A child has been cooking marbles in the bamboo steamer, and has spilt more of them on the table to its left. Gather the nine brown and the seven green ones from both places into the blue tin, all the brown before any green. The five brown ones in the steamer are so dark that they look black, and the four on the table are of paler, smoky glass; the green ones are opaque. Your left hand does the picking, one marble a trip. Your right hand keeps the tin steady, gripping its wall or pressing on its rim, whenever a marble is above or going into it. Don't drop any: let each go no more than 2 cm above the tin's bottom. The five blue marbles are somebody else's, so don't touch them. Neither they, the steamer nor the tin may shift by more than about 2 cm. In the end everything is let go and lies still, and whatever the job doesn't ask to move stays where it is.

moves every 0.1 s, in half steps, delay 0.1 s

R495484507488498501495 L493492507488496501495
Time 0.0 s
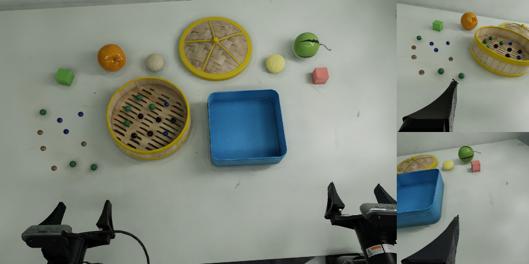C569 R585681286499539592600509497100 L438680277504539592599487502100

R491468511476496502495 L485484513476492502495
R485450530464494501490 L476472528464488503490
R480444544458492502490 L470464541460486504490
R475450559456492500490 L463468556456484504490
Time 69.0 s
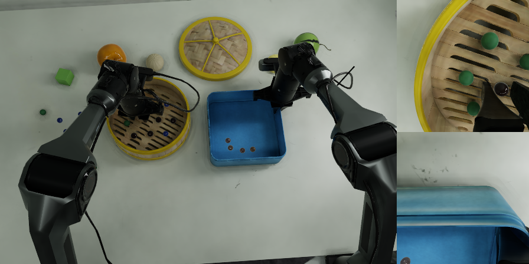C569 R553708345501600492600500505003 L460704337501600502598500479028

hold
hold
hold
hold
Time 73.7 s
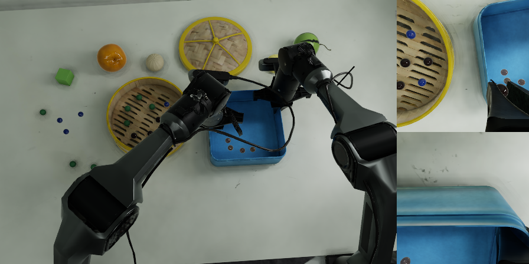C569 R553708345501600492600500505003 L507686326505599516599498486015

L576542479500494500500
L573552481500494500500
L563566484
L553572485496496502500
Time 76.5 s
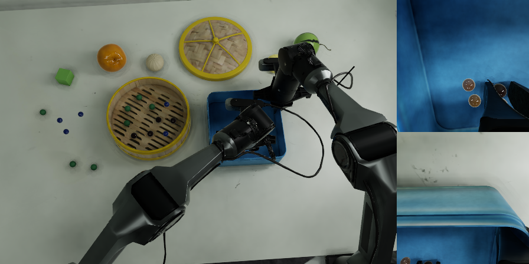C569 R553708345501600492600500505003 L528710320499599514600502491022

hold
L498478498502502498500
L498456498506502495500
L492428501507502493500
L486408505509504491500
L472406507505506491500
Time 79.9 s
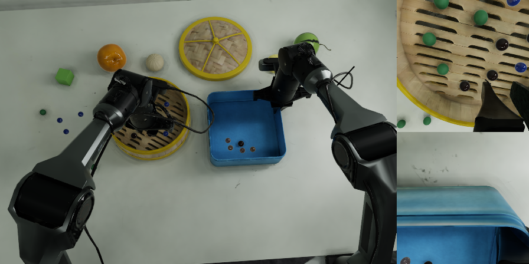C569 R553708345501600492600500505003 L468696325499600499595501469028

L496504500
L496504500
hold
hold
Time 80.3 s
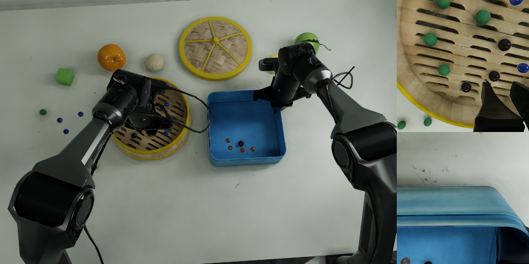C569 R553708345501600492600500505003 L467697325499600499595500469028

hold
hold
L502512502
L504520504
L505526506
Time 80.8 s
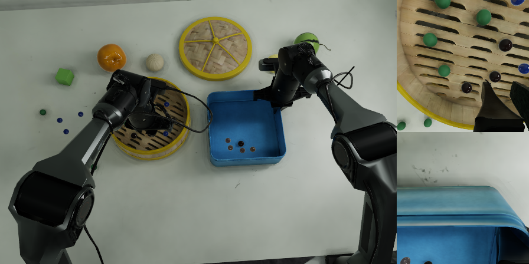C569 R553708345501600492600500505003 L467698325499600499595500469028

L504524504
L504518504
L504516502
L502516502
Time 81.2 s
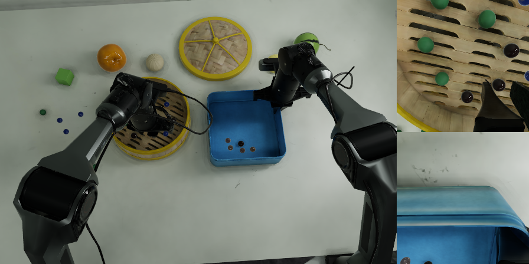C569 R553708345501600492600500505003 L467701325499600498595500469028

L502516500
L502514500
L502508500
L502504500
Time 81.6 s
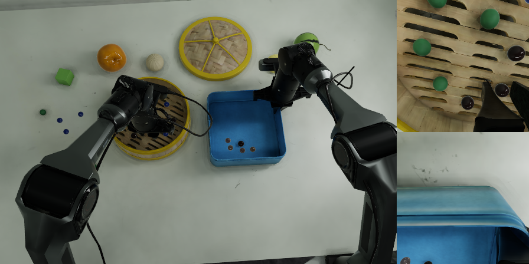C569 R553708345501600492600500505003 L467704325499600498595500469028

hold
hold
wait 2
L502500500498500500495
L502498500498500500495
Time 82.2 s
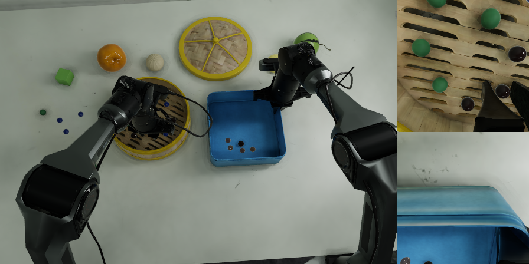C569 R553708345501600492600500505003 L467704325499600498595500469028

L502498500498500500490
L502498502500500500490
L502498502500500500490
L502498502500500500492
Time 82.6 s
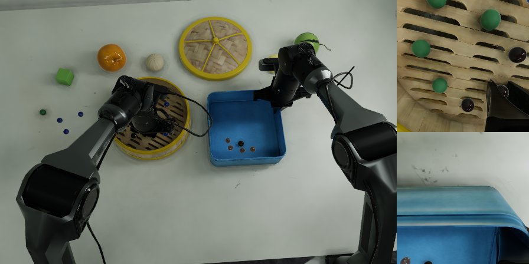C569 R553708345501600492600500505003 L467704326499600498595500469016

L500498502500500500495
L500498500500500500495
L500478500500500500505
L500458500502500500500
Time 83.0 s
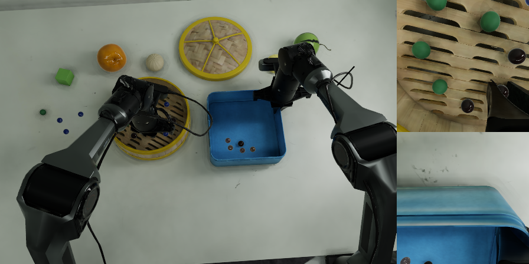C569 R553708345501600492600500505003 L468704326499600498595500469015

L500422500504500500500
L500392500508500497500
L500410500508500497500
L500444498506500499500
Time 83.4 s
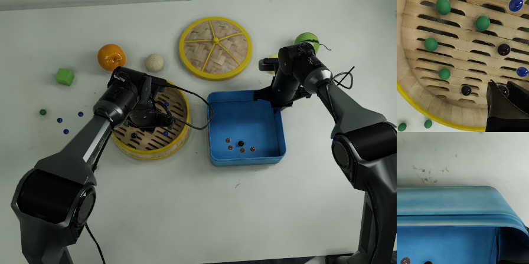C569 R553708345501600492600500505003 L468694326500600500595500469015

L500476496
L500488498
L500488500
L500488500
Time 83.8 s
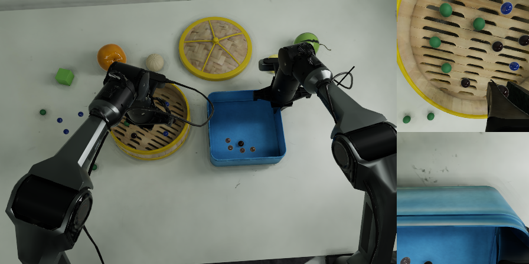C569 R553708345501600492600500505003 L468691326500600500595500469015

L500488500
L500492500
L498496500
hold
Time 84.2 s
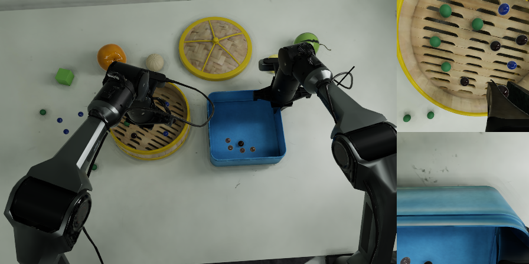C569 R553708345501600492600500505003 L468690326500600501595500469015

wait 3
L524494502504500498500
L546488502506498497500
L573488503510496495500
L585490506510494495500
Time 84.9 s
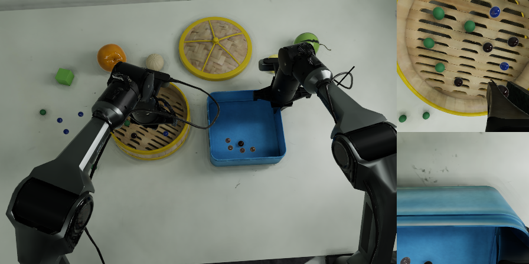C569 R553708345501600492600500505003 L472688326501600503595500470015

L585496506508494495500
L585502508508492497500
L585508508506490497500
L585510508506490497500
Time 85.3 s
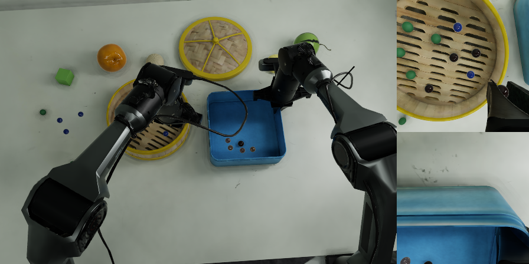C569 R553708345501600492600500505003 L487686326504600508596498473015

L585510506508488497500
L585510506508488495500
L583512506508488495500
L583512508510488495500
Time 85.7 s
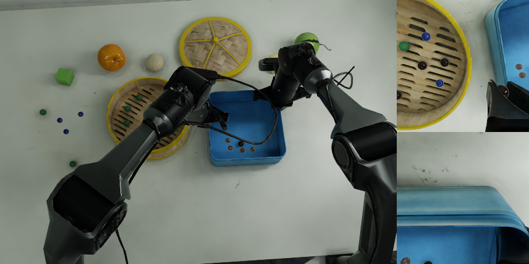C569 R553708345501600492600500505003 L501686327506599513598497479015

L585512508510488495500
L575528509508488495500
L565546508504488498500
L543572508500490502500
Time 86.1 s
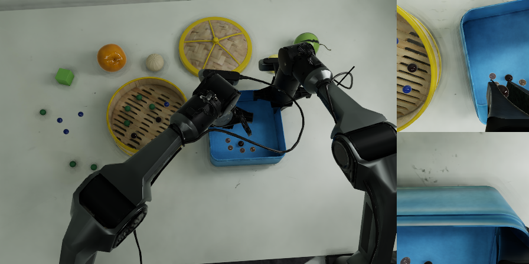C569 R553708345501600492600500505003 L513687327508598517599495484015

L527582508498492504500
L515580509498494504500
L509568509498496504500
L507558507498498504500
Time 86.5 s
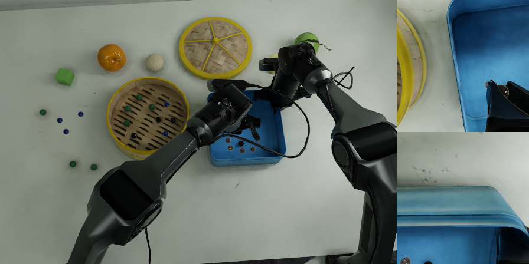C569 R553708345501600492600500505003 L518698327505599516599497490015

L504552504496498504500
L504544504
L505536506
L505530506500500502500
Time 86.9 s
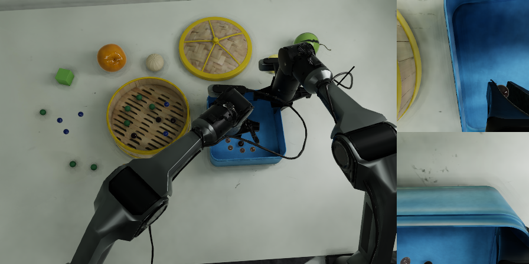C569 R553708345501600492600500505003 L518705327502599514600499492015

L505530506
L502526504
L502526504498502502500
L505526506496502504500
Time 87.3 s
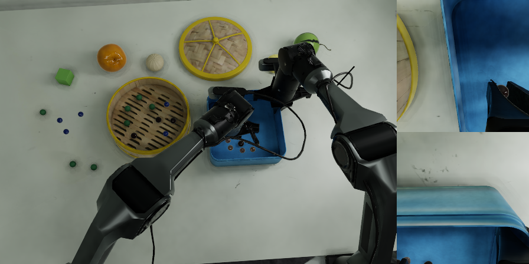C569 R553708345501600492600500505003 L518707327501599513600500492015

L503524506
L500518502496502504514
L498514498496502504507
L498512500
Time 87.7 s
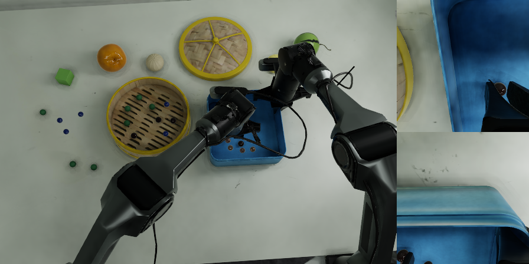C569 R553708345501600492600500505003 L519709328501599513600500492020

L498512500
L498514498
L498512498
L498506500
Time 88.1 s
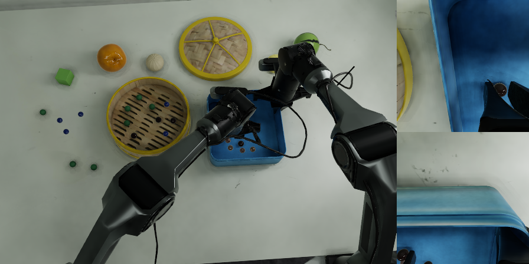C569 R553708345501600492600500505003 L519710328500599512600501492022

hold
hold
hold
hold
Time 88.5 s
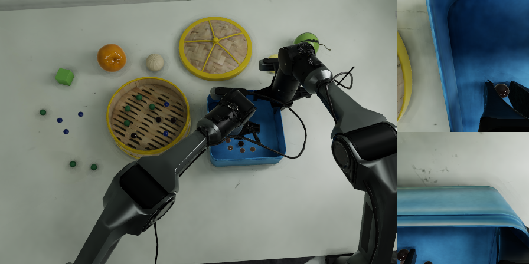C569 R553708345501600492600500505003 L519710328500599512600501491022

L500478500506500495500
L500456500511500491500
L496416500513500489500
L496384504515502485500
L486382505511504487506
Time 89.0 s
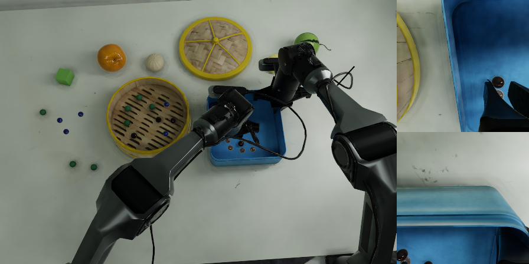C569 R553708345501600492600500505003 L518703327502599515600499491022

L472398501505504491506
L443440495498504498500
L423468493492502503500
L413488490488504505500
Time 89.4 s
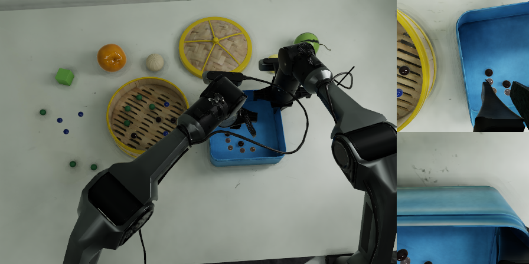C569 R553708345501600492600500505003 L514689328506598519599496487028

L411496488488504505500
L411496488488504503500
L413496488488504503500
L415496488488504501500
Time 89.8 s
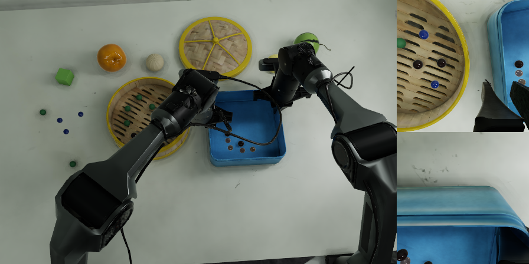C569 R553708345501600492600500505003 L501688327503599514599499485028

L413498488488504501500
L414498486490504501500
L414500486490504501500
L414502486492504501500
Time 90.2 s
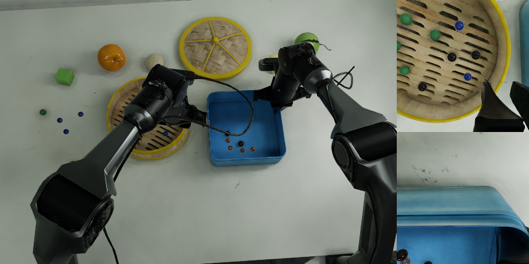C569 R553708345501600492600500505003 L485688326501600507598501482028

L417502488492504499500
L417506488492504499500
L421508489492502499500
L429510490492502499500
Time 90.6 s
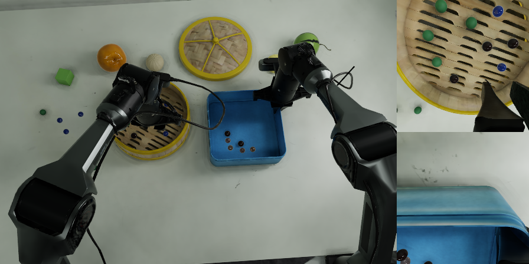C569 R553708345501600492600500505003 L470689325499600502598501479028

L447508491
L461512492496500498500
L471514493
L477516494496498498500
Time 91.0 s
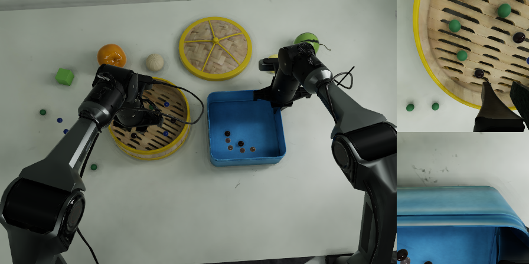C569 R553708345501600492600500505003 L461692324498600498598502478028

L482516496
L484514497
L488516497
L494518499498498498500
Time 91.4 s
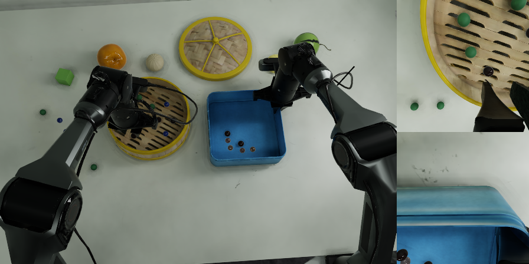C569 R553708345501600492600500505003 L458693323497600496597502478028

L498520500
L500524500
L500520500
L500516498
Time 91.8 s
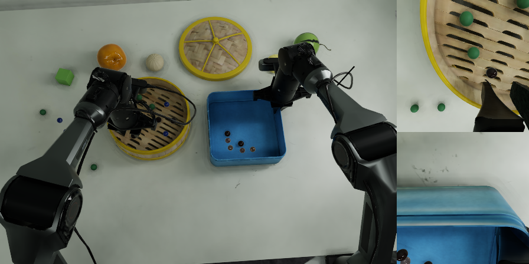C569 R553708345501600492600500505003 L457695323497600495597502478028

L500512498
L500510498
L500508500
L500508498
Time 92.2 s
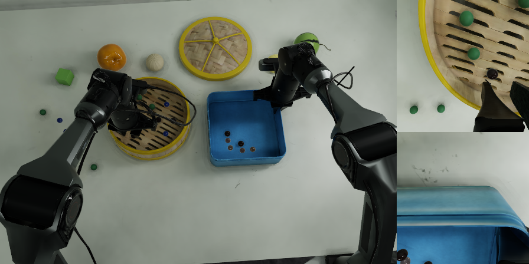C569 R553708345501600492600500505003 L457696323497600495597502478028

L500508500
L500506500
hold
hold
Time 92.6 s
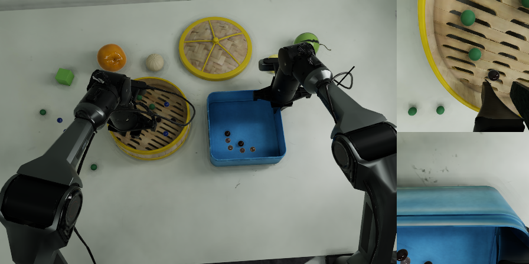C569 R553708345501600492600500505003 L457697323498600495598501479028

hold
hold
L500512502
L500522504
L501526506
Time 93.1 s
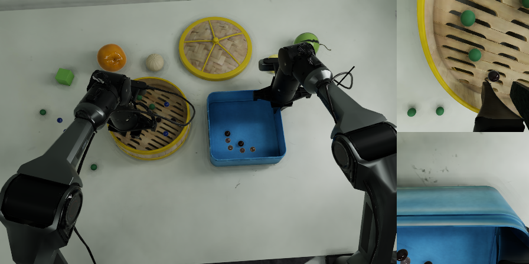C569 R553708345501600492600500505003 L457698323498600495598501479028

L503524506
L501518506
L500516502
L500516500
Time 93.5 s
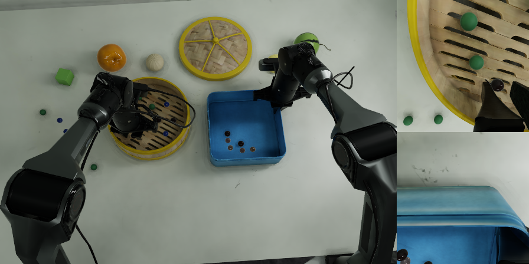C569 R553708345501600492600500505003 L457701324498600495598501479028

L500516500
L500514500
L500508500
L500504500
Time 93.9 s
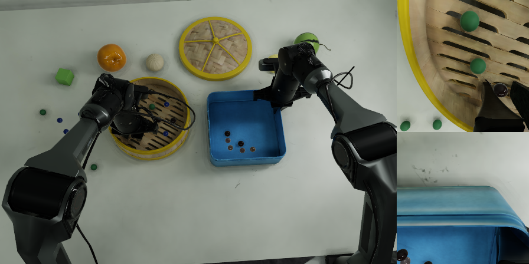C569 R553708345501600492600500505003 L457704324498600495598501479028

hold
hold
L500502502498500500495
L500500502500500500495
L502500502500500500490
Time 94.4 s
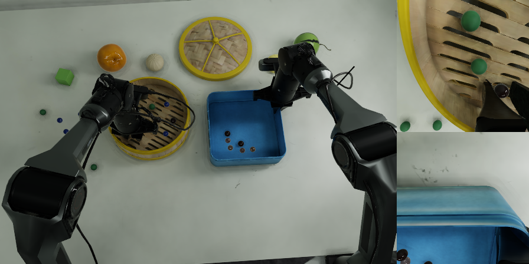C569 R553708345501600492600500505003 L457704324498600495598501479025

L502500500500500500490
L502500500500502500490
L504500500498502500492
L504500500498502500495
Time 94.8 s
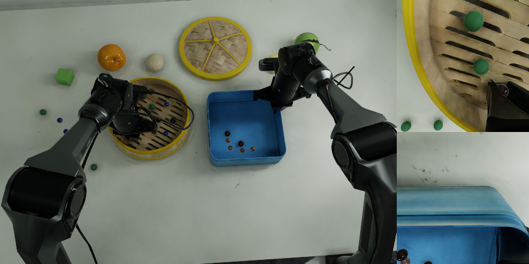C569 R553708345501600492600500505003 L456704324498600495598501479015

L502500500500500500495
L502480500502500500505
L502460500
L502422500506500497500
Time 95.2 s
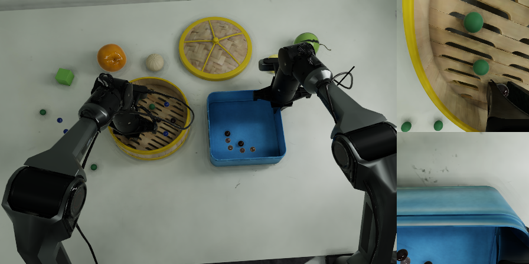C569 R553708345501600492600500505003 L457704324498600495598501479015

L502386502510500497500
L502402500510500497500
L500438498506500499500
L500470496
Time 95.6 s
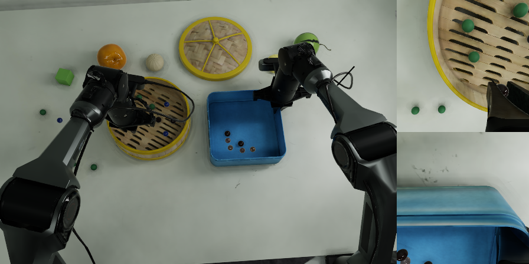C569 R553708345501600492600500505003 L457693325499600498598500479015

L500480496
L500480500
L498482500
L498484500
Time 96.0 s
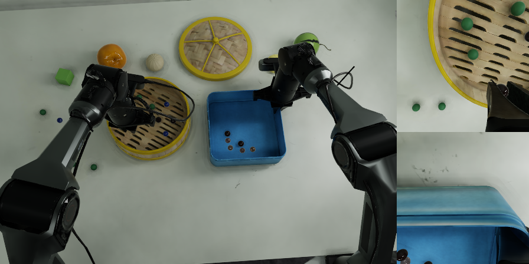C569 R553708345501600492600500505003 L457691324499600498598500479015

L498488500
L498494500
hold
hold
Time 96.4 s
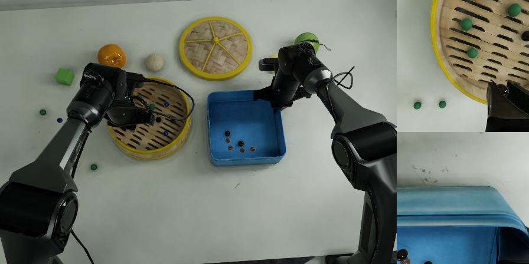C569 R553708345501600492600500505003 L457690324499600499598500479015

hold
L524494500502500500500
L548488500504500498500
L572486497506498497500
L584490496506496499500
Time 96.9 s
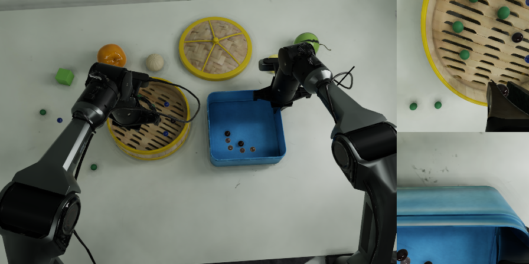C569 R553708345501600492600500505003 L460689324500600500598500478015

L586494496506496499500
L586498496506494499500
L584506498506494499500
L582512498504494502500
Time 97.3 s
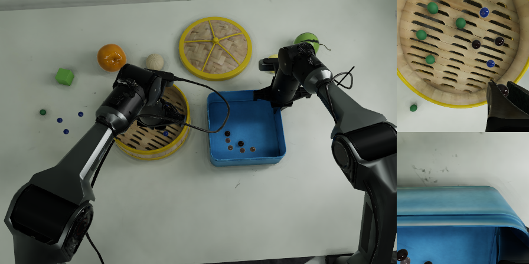C569 R553708345501600492600500505003 L475685324502600505598499479015

L582514500506492501500
L584512500506492501500
L584512500508492501500
L584514500508492501500
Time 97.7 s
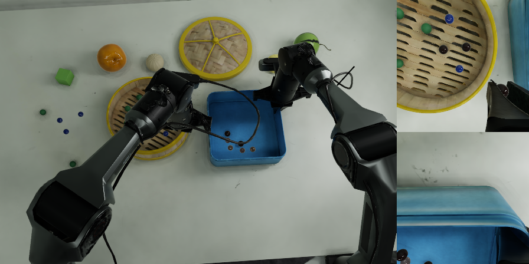C569 R553708345501600492600500505003 L491685323502600509598499481015

L584516500510492501500
L582518500510492501500
L582520500510492501500
L583524502510492499500
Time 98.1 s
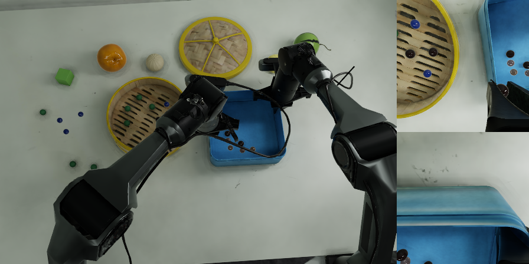C569 R553708345501600492600500505003 L506686322503599514599500484015

L583528502512492499500
L580536501510492501500
L581542503510492501500
L579546503510494501500
